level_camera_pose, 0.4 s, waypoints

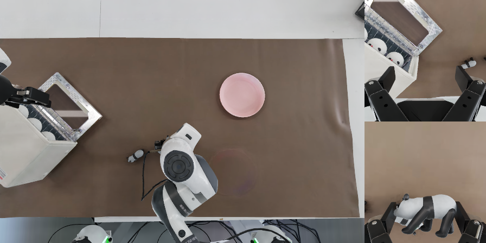R -33 787 10, -8 98 18, 99 6 11, 80. L -421 554 107, 2 100 -9, 100 -2 0, 88. Camera 879, 0 99 11, 100 0 0
R492697253492598518599506511080 L395638277502600491600498500088

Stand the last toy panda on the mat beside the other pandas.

R464704266498588547600501503040
